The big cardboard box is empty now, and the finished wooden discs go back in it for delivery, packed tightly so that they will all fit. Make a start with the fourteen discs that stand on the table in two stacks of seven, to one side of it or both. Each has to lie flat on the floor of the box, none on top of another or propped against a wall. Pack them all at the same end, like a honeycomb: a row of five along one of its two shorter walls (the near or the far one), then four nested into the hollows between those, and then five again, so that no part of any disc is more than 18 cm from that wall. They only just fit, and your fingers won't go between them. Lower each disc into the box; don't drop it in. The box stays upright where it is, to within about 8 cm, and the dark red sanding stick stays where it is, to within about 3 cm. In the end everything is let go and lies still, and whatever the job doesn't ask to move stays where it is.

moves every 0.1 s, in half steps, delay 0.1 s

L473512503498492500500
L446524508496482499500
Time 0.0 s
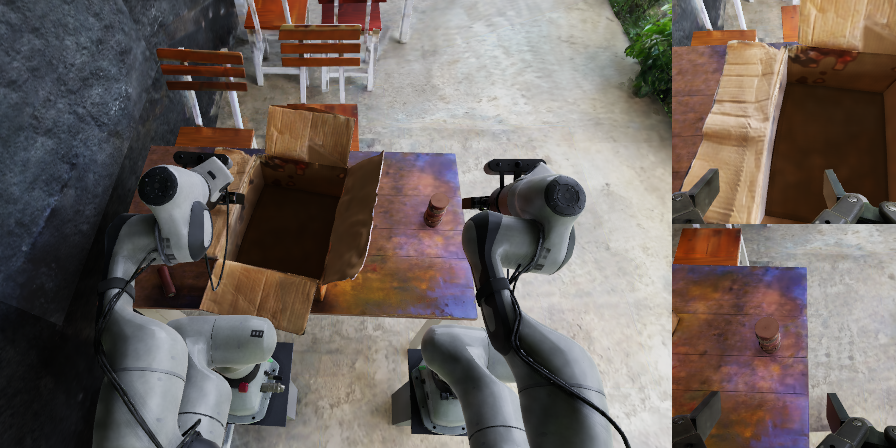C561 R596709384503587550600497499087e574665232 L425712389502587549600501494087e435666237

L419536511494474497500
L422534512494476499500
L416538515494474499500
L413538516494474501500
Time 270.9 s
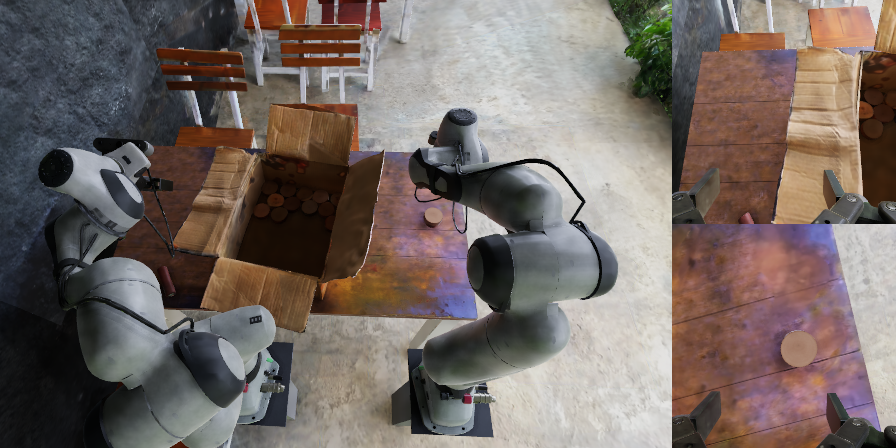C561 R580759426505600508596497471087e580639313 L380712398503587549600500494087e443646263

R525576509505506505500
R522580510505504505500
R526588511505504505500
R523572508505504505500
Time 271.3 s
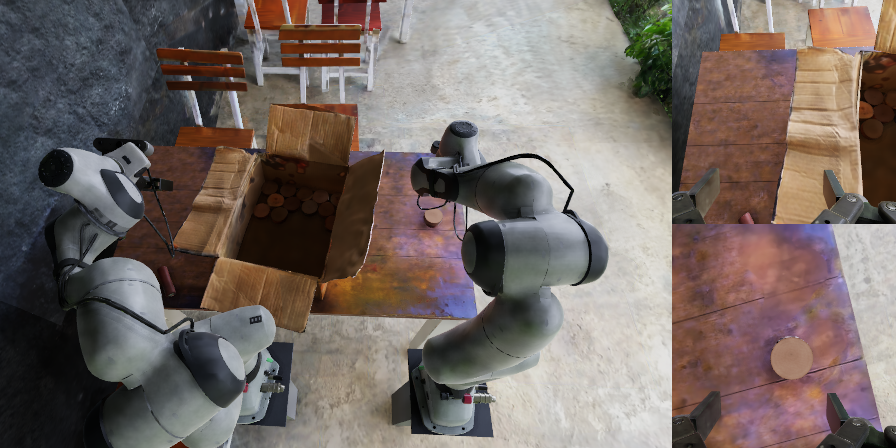C561 R583769426505600508595498470087e580641319 L380712398503587549600500494087e443646263

R523576508504504503500
R521580508506504503500
R519586508506504503500
R517574505506504503500
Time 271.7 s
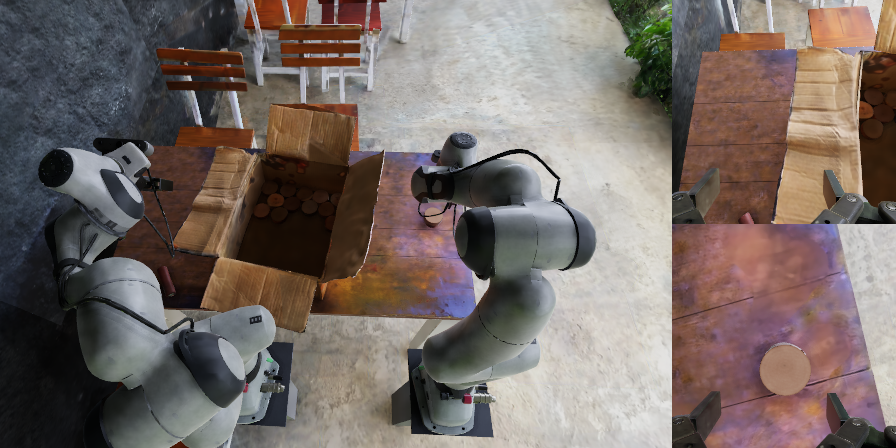C561 R586781427505600508596498470087e579644327 L380712398503587549600500494087e443646263

R515568505506504503500
R511558504506504503500
R507548505506504503500
R505540505506504503500
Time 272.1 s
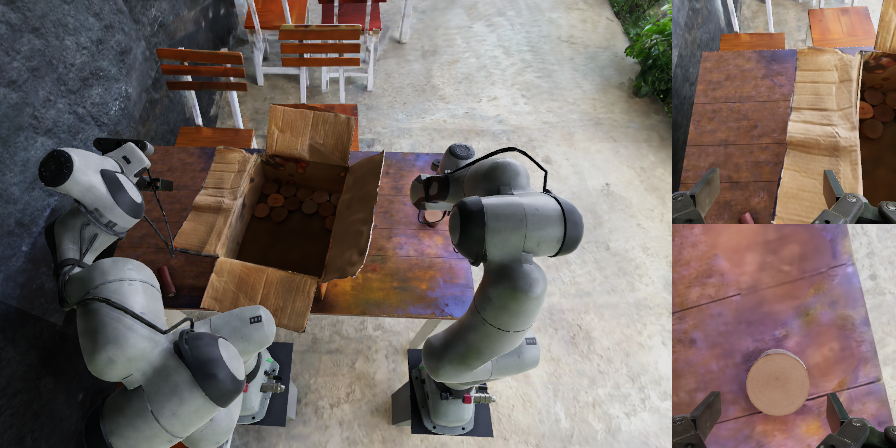C561 R588791427504600508596498471087e579647334 L380712398503587549600500494087e443646263

R505534507506504503500
R505526507506506503500
R504522509506506503500
R506520509506504501500
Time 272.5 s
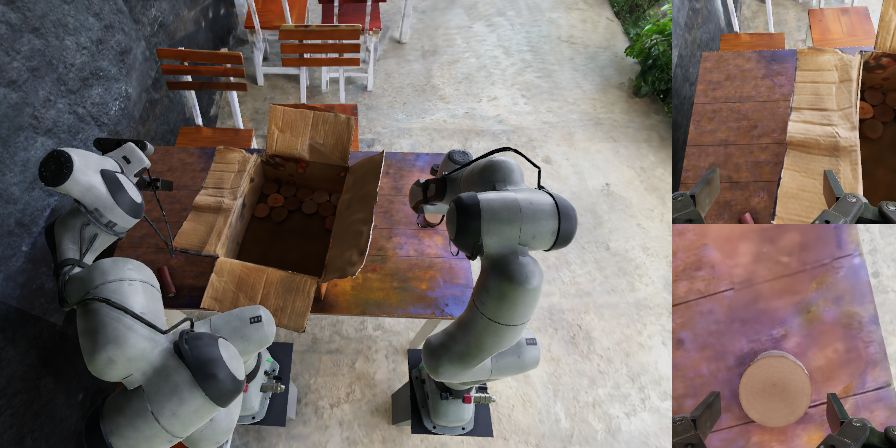C561 R588797427504600507595498470087e578650338 L380712398503587549600500494087e443646263

R506520511506504501500
R506520511506504501500
R504516511506504501500
R504510511506504503500
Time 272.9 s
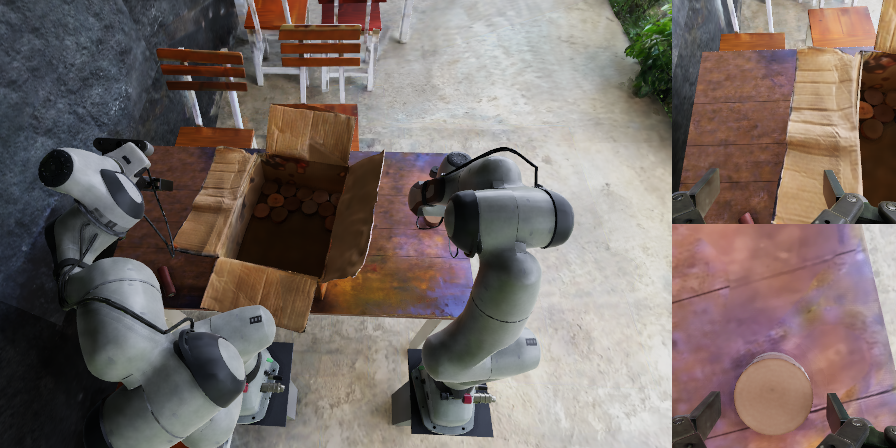C561 R588800427504600507595498470087e578651340 L380712398503587549600500494087e443646263

R504504511506504503500
R506502509506504503500
R506500509506504501500
R505500507506504501500
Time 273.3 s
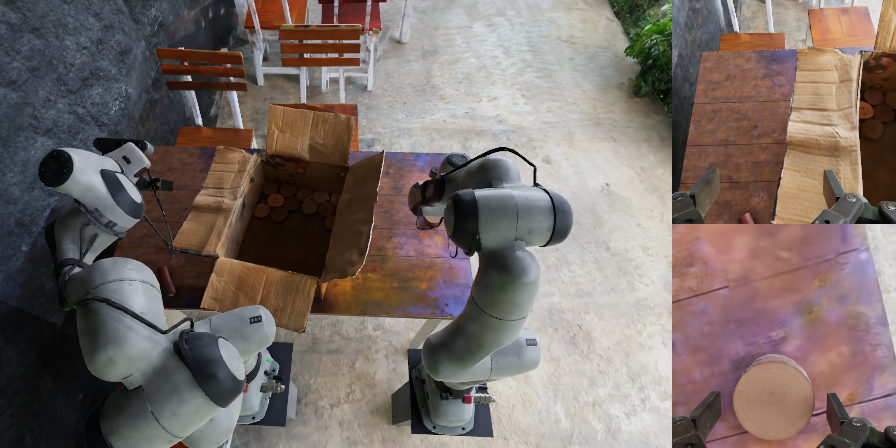C561 R588800427504600507595499470087e578651341 L380712398503587549600500494087e443646263

R503502505506504501500
R504502501
R503502496
R503500494
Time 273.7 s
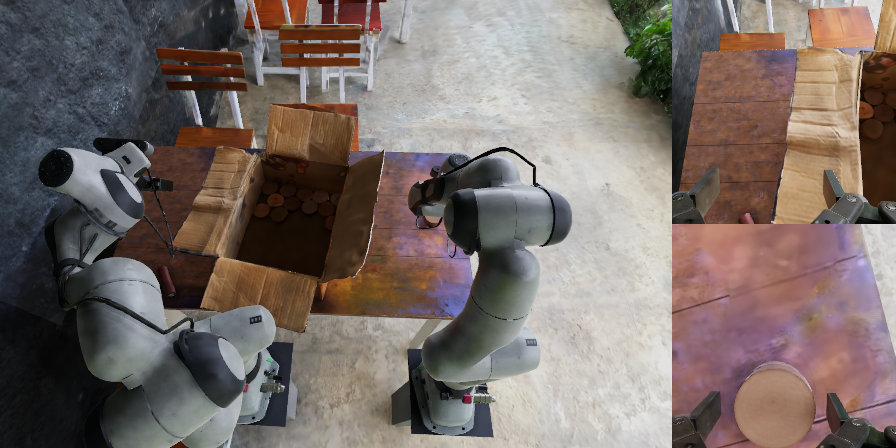C561 R588801429503599510595500469087e578652341 L380712398503587549600500494087e442646263

R501498494
R501498494
R501496496
R501496496
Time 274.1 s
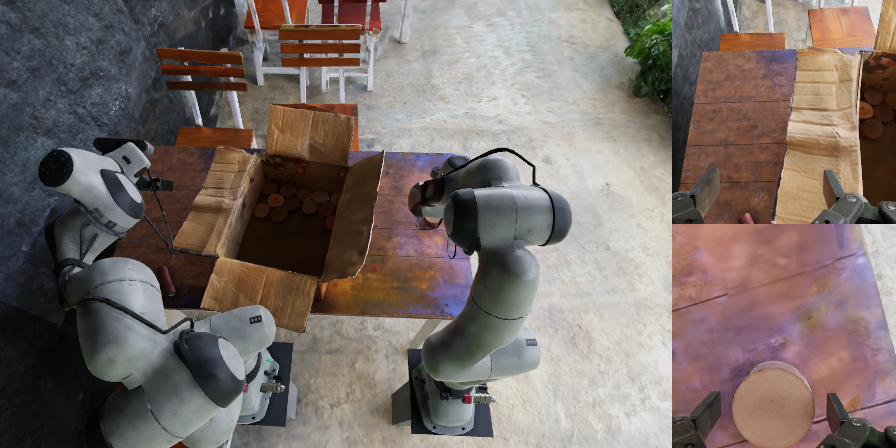C561 R588801428503599510595500468087e578652341 L380712398503587549600500494087e442646263

R500496498
R500494498
R498494500
R498494500
R498496500500500500460
R498496498500500500460
R498498498500500500460
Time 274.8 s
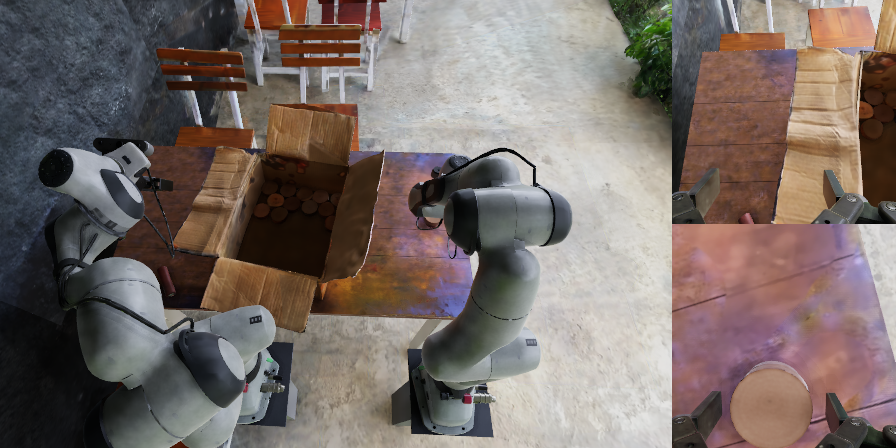C561 R589801428503599510595500468069e578652341 L380712398503587549600500494087e442646263

R498498498498500500471
R498500498498500500475
R498500500498500500475
R498500500498500500475
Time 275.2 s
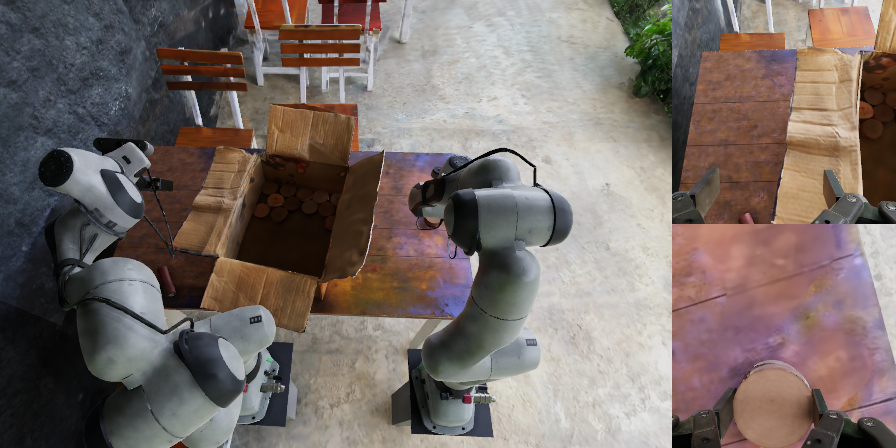C561 R589801428503599510595500468065e578652341 L380712398503587549600500494087e442646263

hold
hold
hold
hold
R493450497
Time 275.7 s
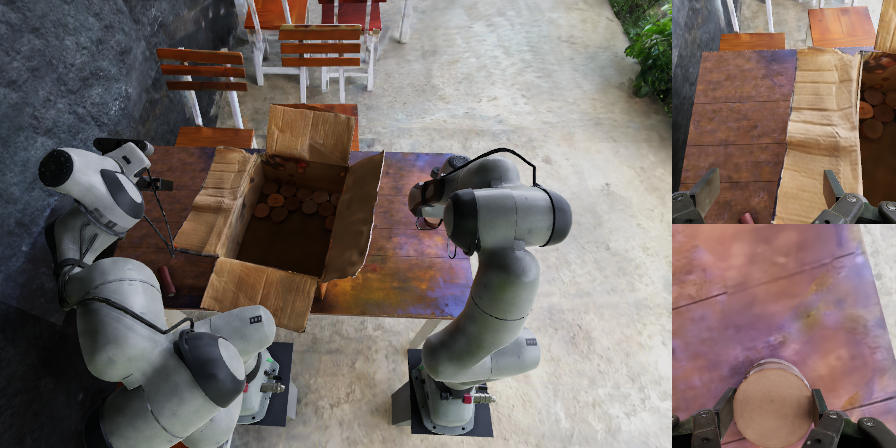C561 R588801428503599510595500469065e578651339 L380712398503587549600500494087e442646263

R485402495
R473358493
R466334487
R461330482
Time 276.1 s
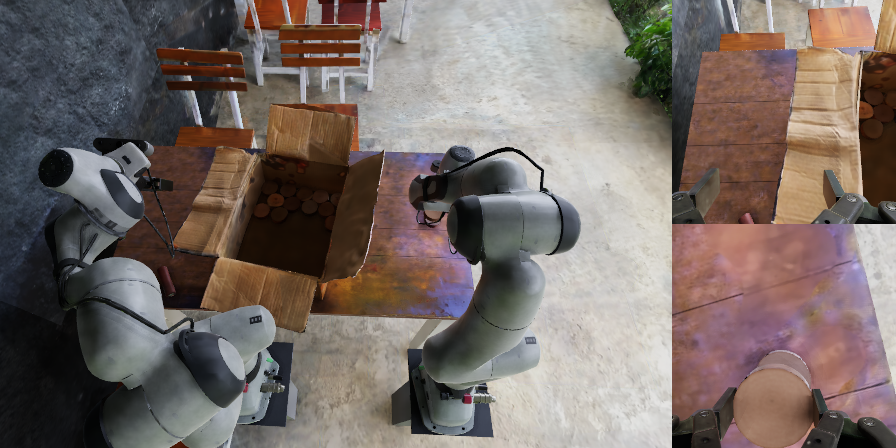C561 R586789428502600508595500470065e578647333 L380712398503587549600500494087e442646263

R460336476
R456346473
R454354475503502496490
R447358478503502494490
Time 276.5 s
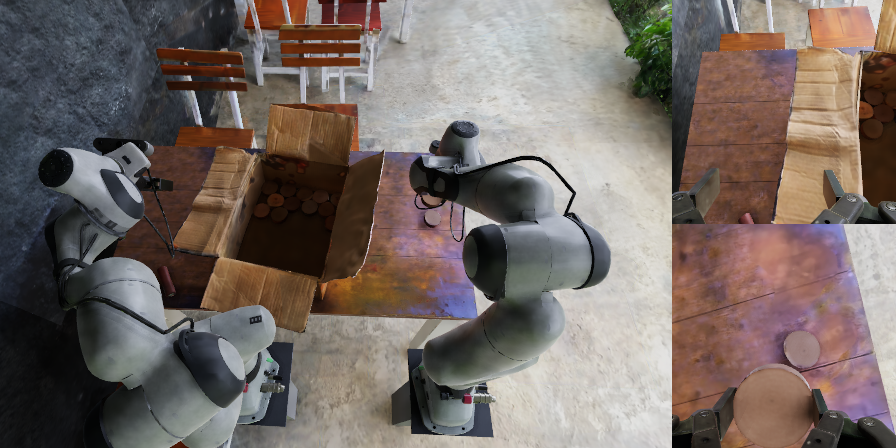C561 R577760424501600508595502470065e580639312 L380712398503587549600500494087e442646263

R444358485503502494490
R435360490503504493490
R430360495503504493490
R419370497503504493490
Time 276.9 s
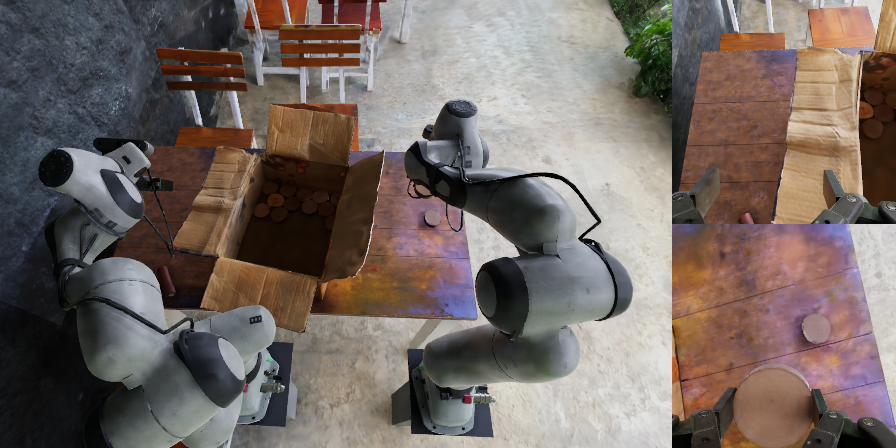C561 R568742420500600508596502471065e582637301 L380712398503587549600500494087e442646263

R412378502505504493490
R411406506505504493490
R415430508503506493490
R419450511503506493490
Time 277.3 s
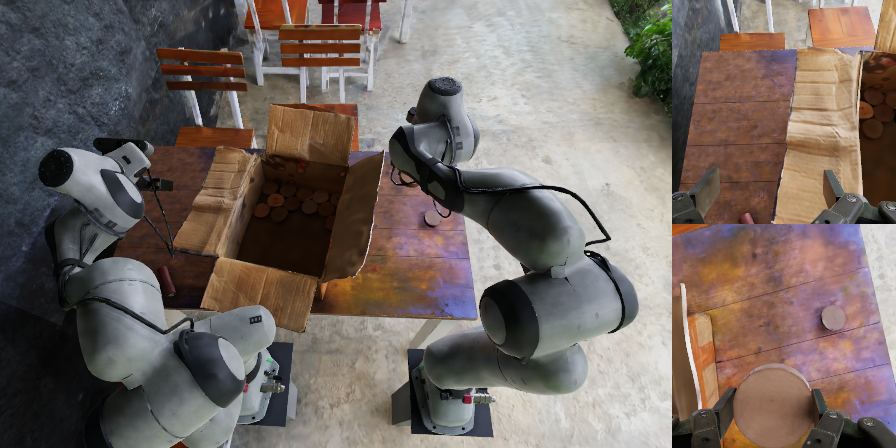C561 R551722417500600510596502472065e581637294 L380712398503587549600500494087e442646263

R440468515501506494490
R437482519501506494490
R429492521501506494490
R414498524501506494490
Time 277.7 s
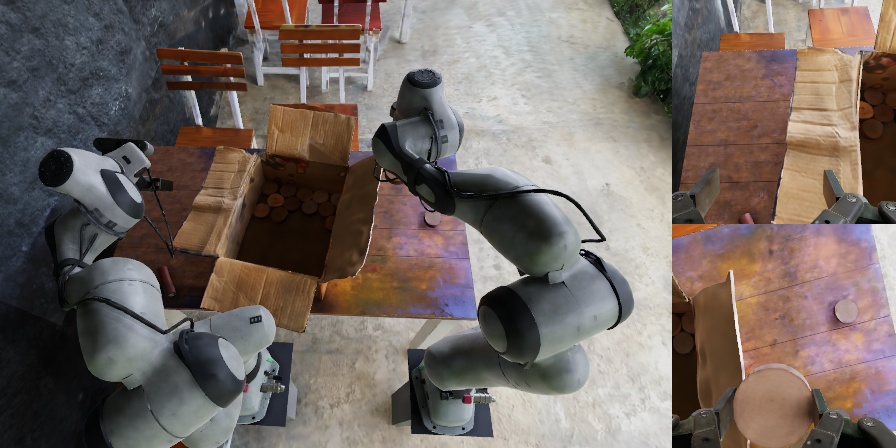C561 R542718415501600510596502472065e580637294 L380712398503587549600500494087e442646263

R424502526501506496490
R421512528501506496490
R419520529501506496490
R411528528501508496490
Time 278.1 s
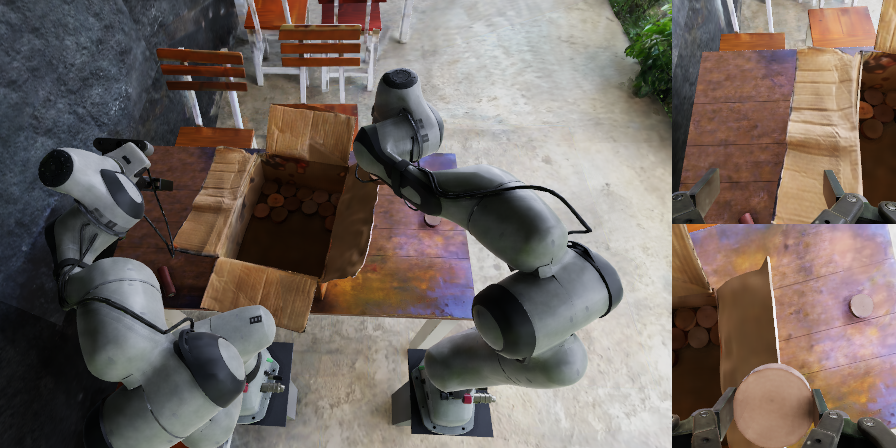C561 R531718414502600510596501472065e578637297 L380712398503587549600500494087e442646263

R423526530503508496490
R421532532503506496490
R420538536505506497490
R414546537506506499490
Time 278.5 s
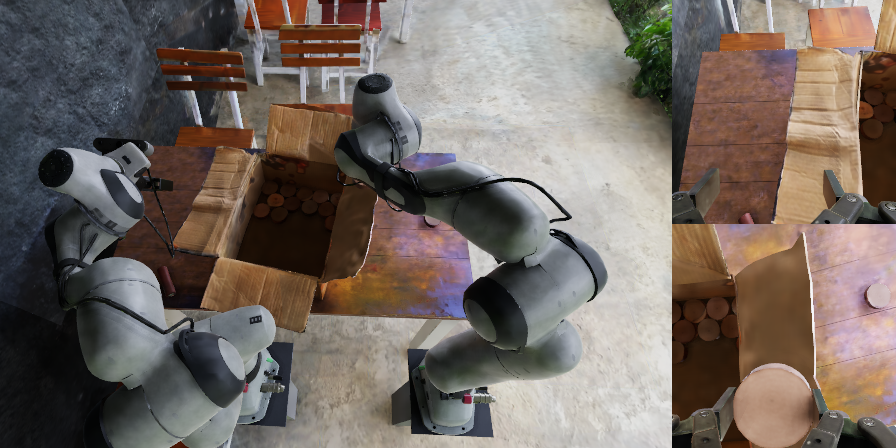C561 R518722413502600508596500472065e574637302 L380712398503587549600500494087e442646263

R428542537507506497490
R428548537507506497490
R426552537507506497490
R420560538507506497490
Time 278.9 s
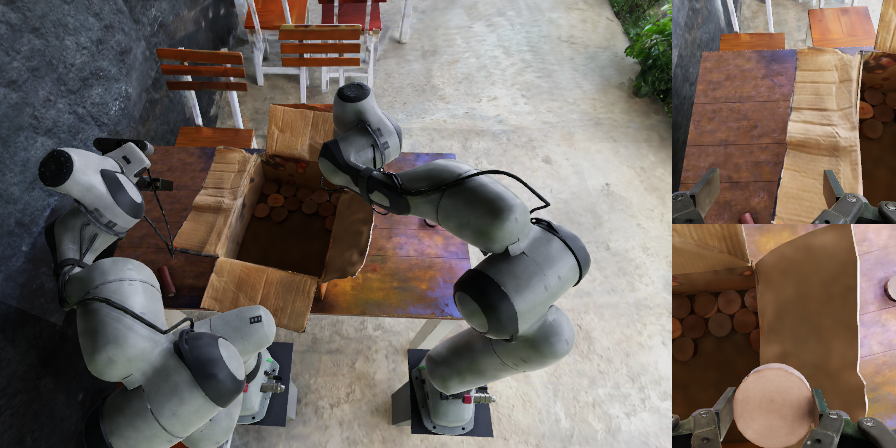C561 R508729413502600508596500471065e571638307 L380712398503587549600500494087e442646263

R430552536507506497490
R430558536506506499490
R431562534506506499490
R427570533506506499490
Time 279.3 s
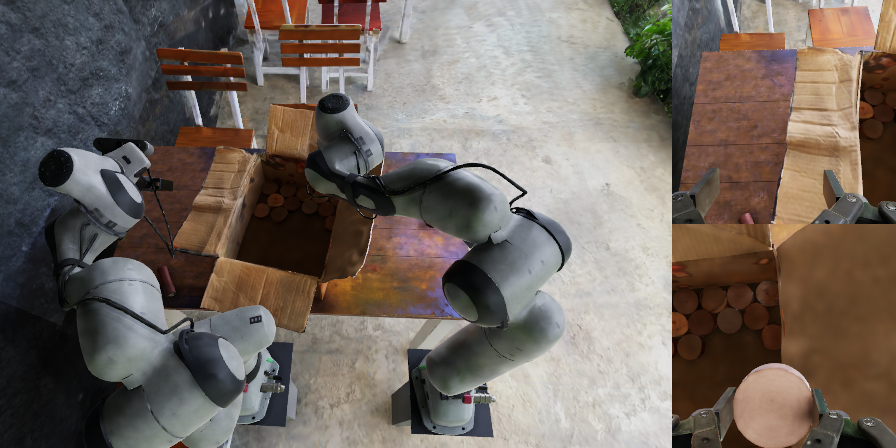C561 R499736413503600508596500470065e567640313 L380712398503587549600500494087e442646263

R435560530506506499490
R436568529506506499490
R438574527506506499490
R436582527506506499490
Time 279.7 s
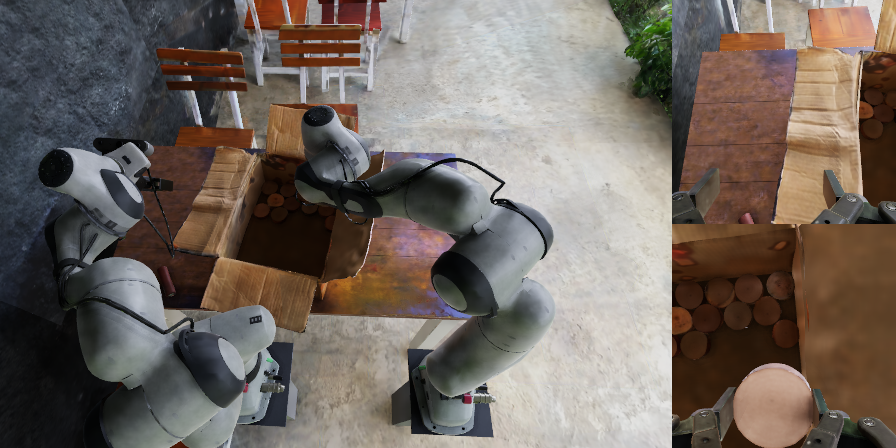C561 R492746412504600508595499470065e563642318 L380712398503587549600500494087e442646263

R444570526506506501490
R447576524506506501490
R451582523506506501490
R450590519506506501490
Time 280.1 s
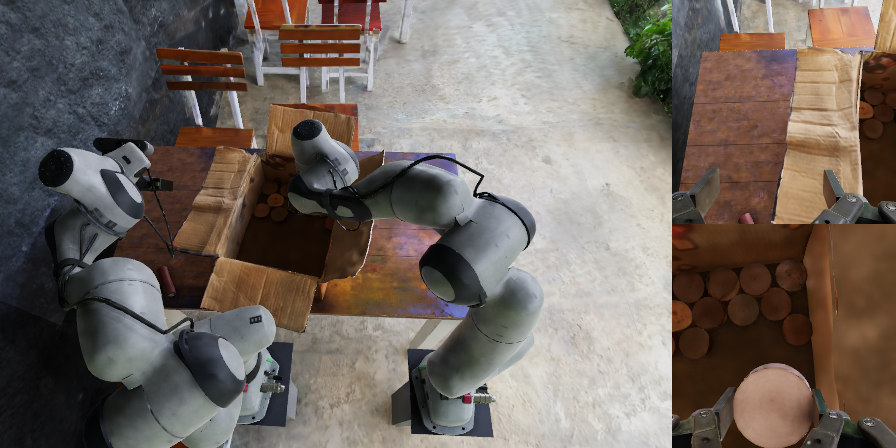C561 R486756412504600508595499469065e559645323 L380712398503587549600500494087e442646263

R456578518506506501490
R460584517506506501490
R464590516506504501490
R466598516506504503490
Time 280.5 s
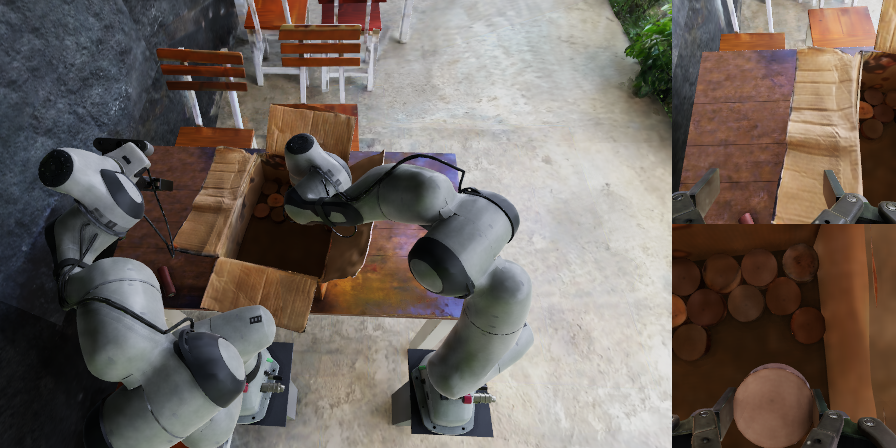C561 R482766411505600508595498468065e556648327 L380712398503587549600500494087e442646263

R471586515506504503490
R477590514506504503490
R481594513506504501490
R484600511506504501490
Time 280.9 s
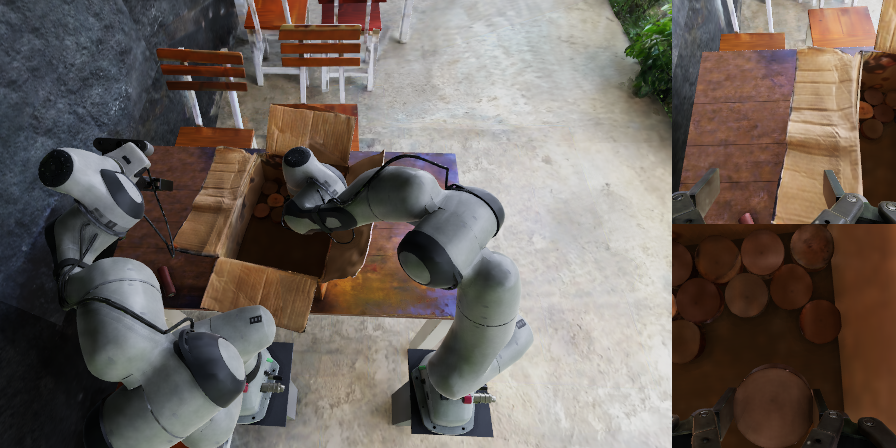C561 R479778410504600507595498468065e552652332 L380712398503587549600500494087e442646263

R484588511506504501490
R486582512506504503490
R487572514506504503490
R489562516506504503490
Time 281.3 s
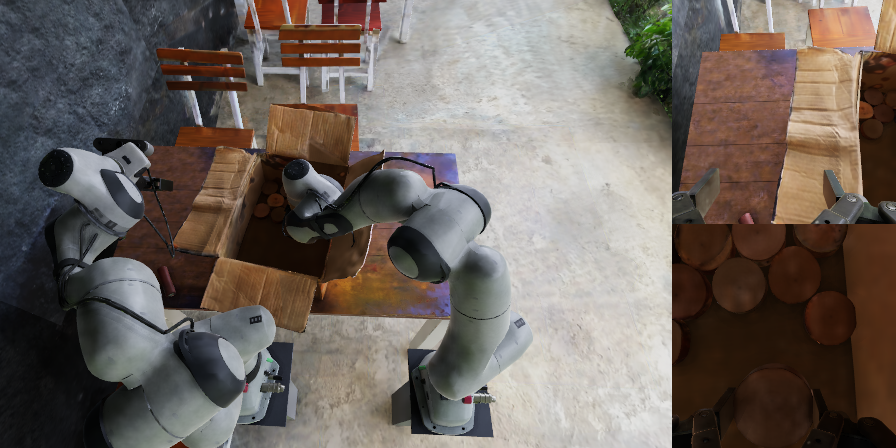C561 R479789410505600507595498468065e549656337 L380712398503587549600500494087e442646263

R489556514506504503490
R487548514506504503490
R487542514506504503490
R487538514506504503490
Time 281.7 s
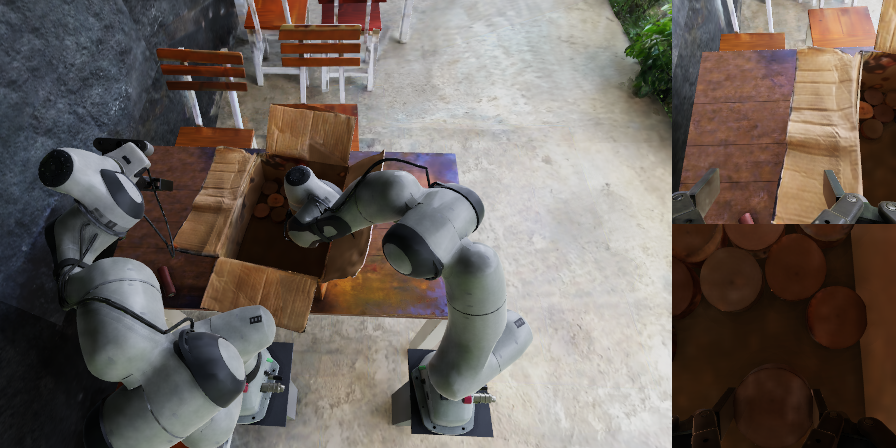C561 R479796410505600507595498468065e547659339 L380712398503587549600500494087e442646263

R487536516506504503490
R487536516506504501490
R487536516506504501490
R485534515506504503490
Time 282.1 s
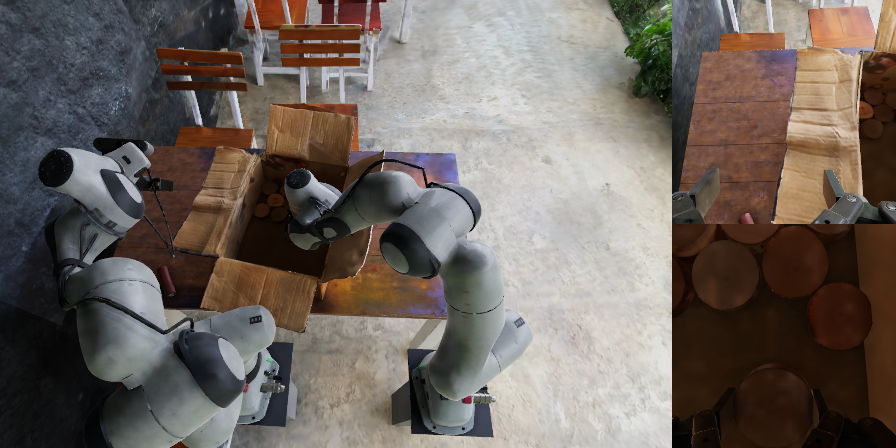C561 R479799409505600507595498468065e546660340 L380712398503587549600500494087e442646263

R484528517506504503490
R484522517506504503490
R484518517506504503490
R484516519506504503490
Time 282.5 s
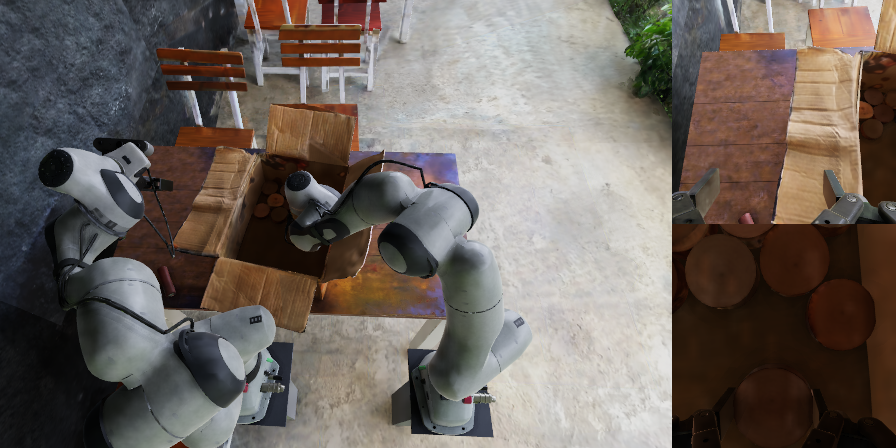C561 R479800409505600507595497468065e545661341 L380712398503587549600500494087e442646263

R484516517506504503490
R487516514506504503490
R490514510
R495508505
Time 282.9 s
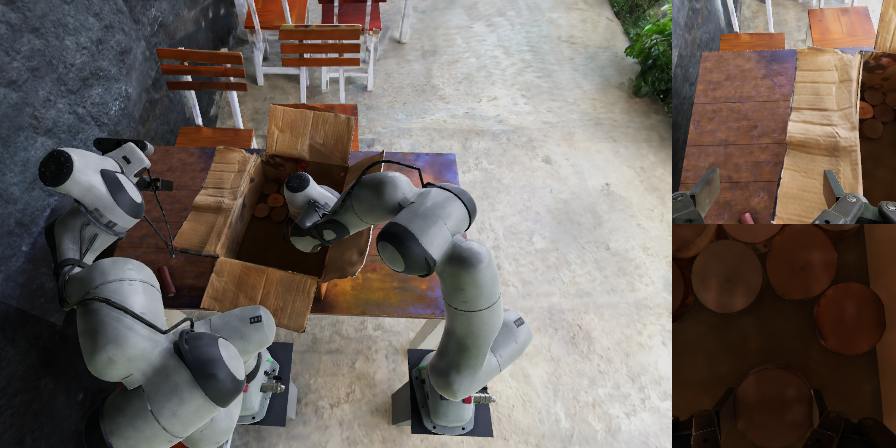C561 R478802411504599509594499467065e545662341 L380712398503587549600500494087e442646263

hold
R500496502
R502494500
R502496498
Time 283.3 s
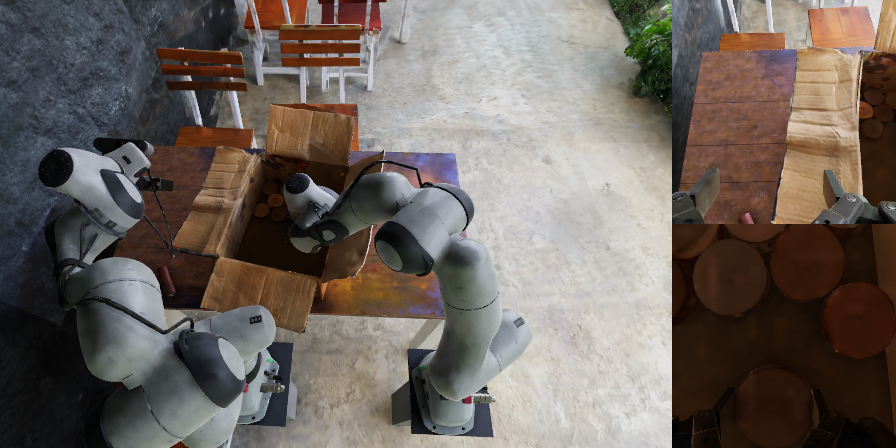C561 R477803412503599510594500466065e544663342 L380712398503587549600500494087e442646263

R505496497
R505496497
R505496497
R505496497
R505496497
R503496496
R503496496500500500516
R503496496500500500516
R503498496500500500516
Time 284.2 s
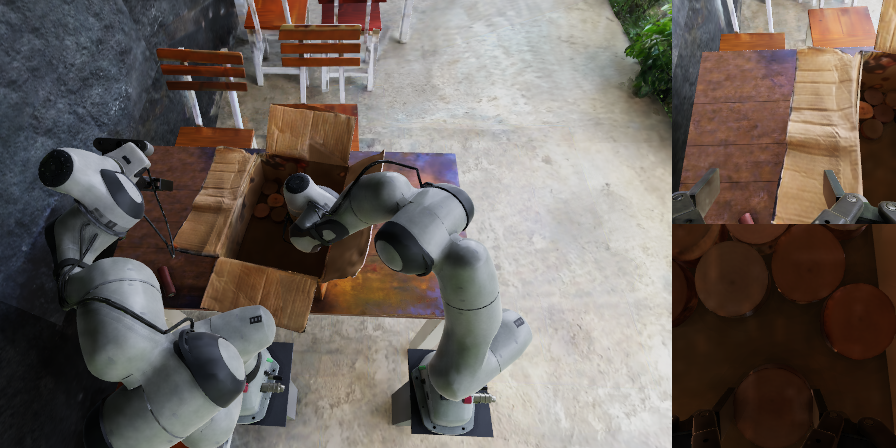C561 R477803412503599510594500466068e544663342 L380712398503587549600500494087e442646263

R505498495498500500509
R505500495
R503502494
R503502496
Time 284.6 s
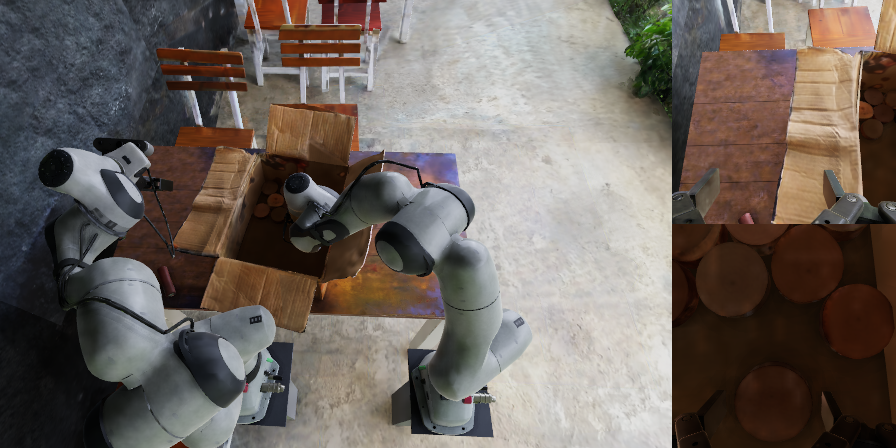C561 R477802412503599510594500466081e544663342 L380712398503587549600500494087e442646263

hold
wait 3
R495492471
R488484443
R484482432
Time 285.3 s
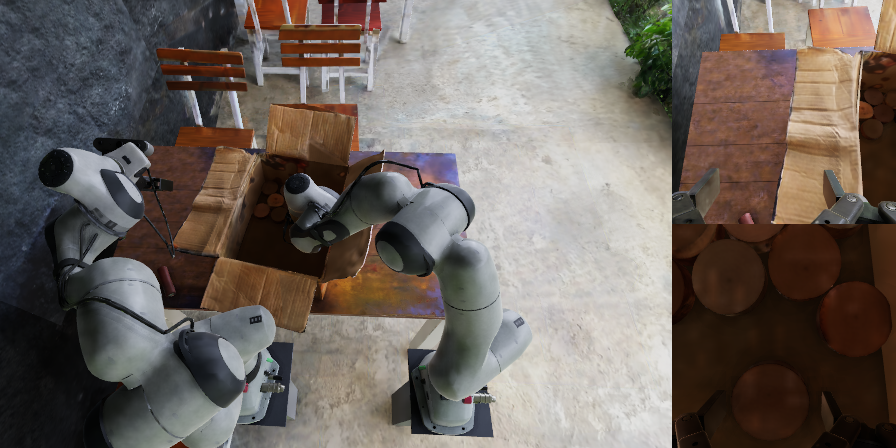C561 R477802410504599510594500466081e544662341 L380712398503587549600500494087e442646263

R480476415
R479472408
R481476417
R484500468
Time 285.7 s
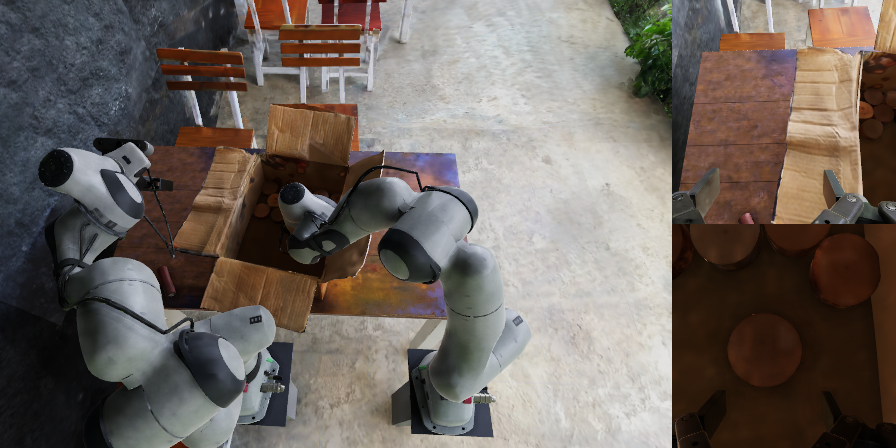C561 R475800399504599509594499467081e544659337 L380712398503587549600500494087e442646263

R484524519
R487532538
R485530538502502502460
R478526528502500502460
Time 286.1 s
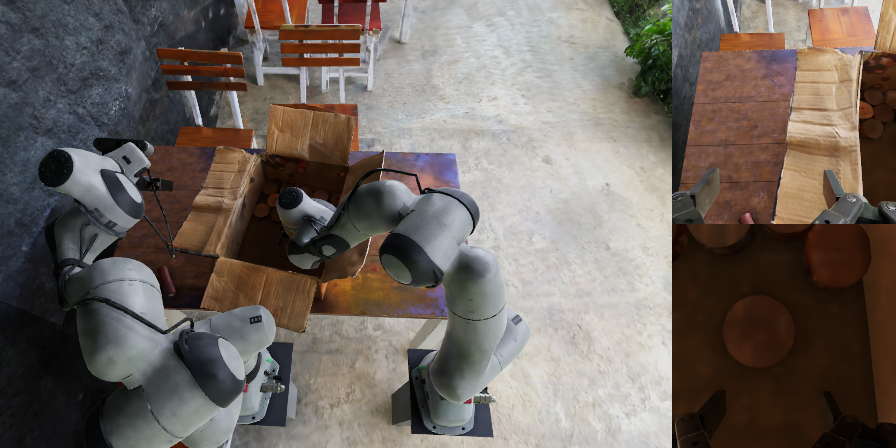C561 R475800398505599509594498465080e544658335 L380712398503587549600500494087e442646263

R476520522501498504460
R476516518501498504470
R479514516501498504486
R479512516501498504492
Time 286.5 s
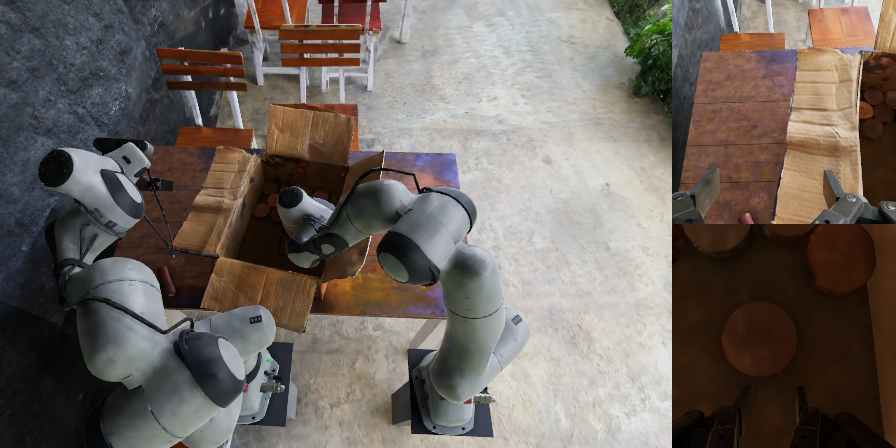C561 R475801399505599509594498465032e543659336 L380712398503587549600500494087e442646263

R481512515
R486512510
R493508507
R498502502
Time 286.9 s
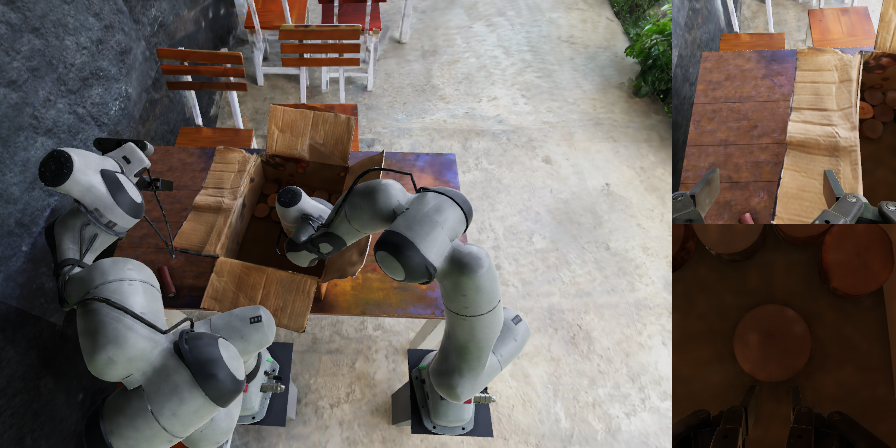C561 R472802400504599509594500465032e543661338 L380712398503587549600500494087e442646263

hold
R502494498
R504494499
R514496521
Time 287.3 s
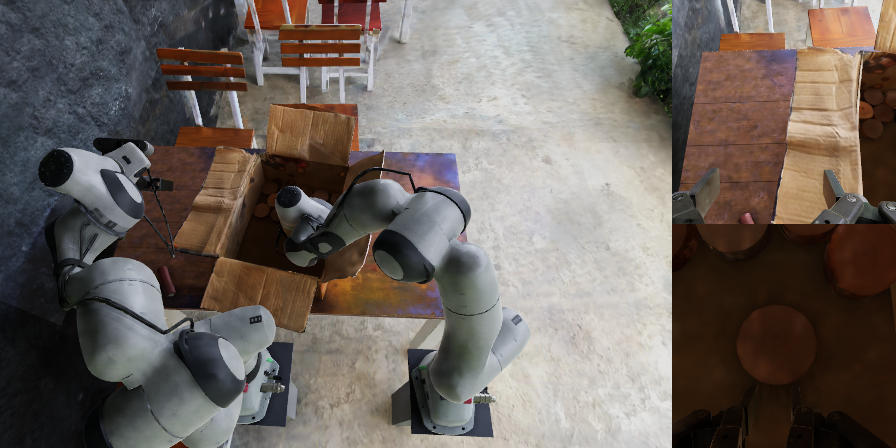C561 R472803400503599509594500466032e542661338 L380712398503587549600500494087e442646263

R524498545
R532500567
R536504578
R530508567
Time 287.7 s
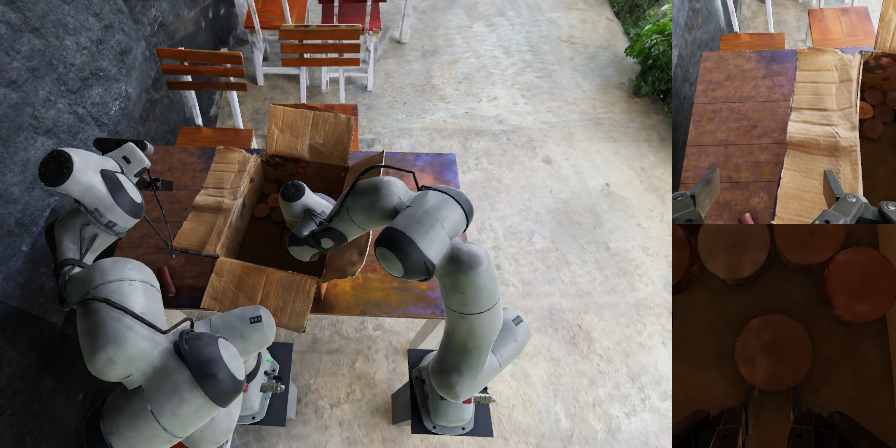C561 R475802407503599511594501467032e543662340 L380712398503587549600500494087e442646263

R523510551
R513510529
R507508516
R502504509
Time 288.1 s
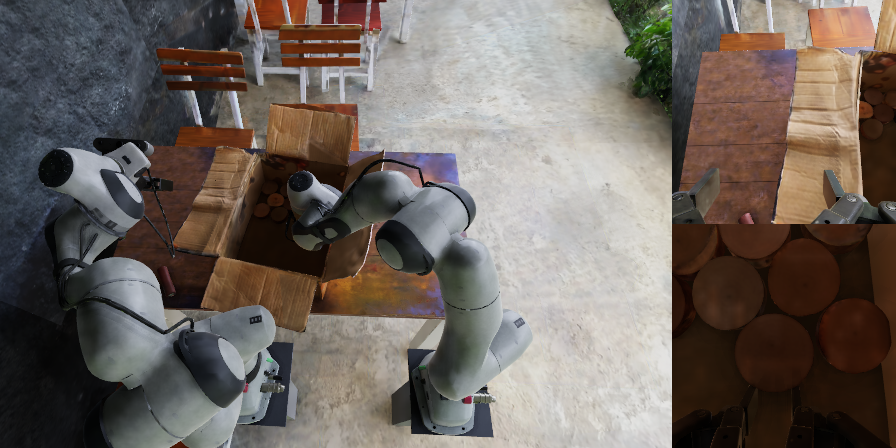C561 R478803415503599511594501467032e545663343 L380712398503587549600500494087e442646263

R502502509
R496492491496502499536
R489480473498502500536
R486432477498502500535
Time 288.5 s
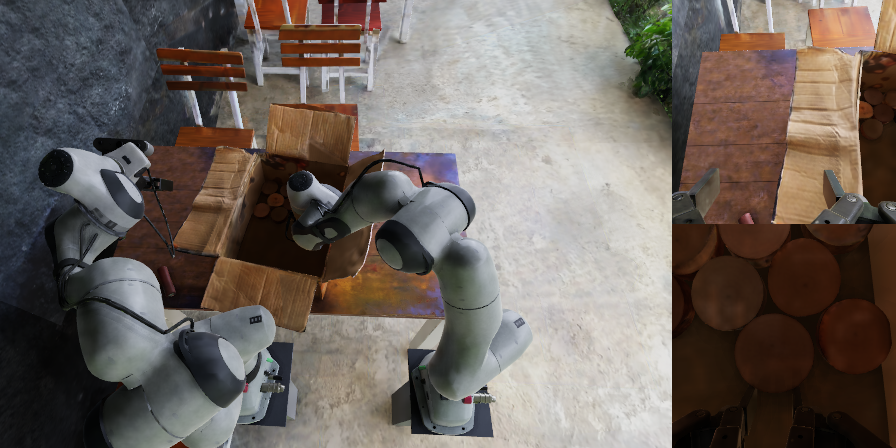C561 R478803415503599511594501467039e545663342 L380712398503587549600500494087e442646263

R487384481496502497521
R500344490496502497509
R509324496
R525324497494498499500
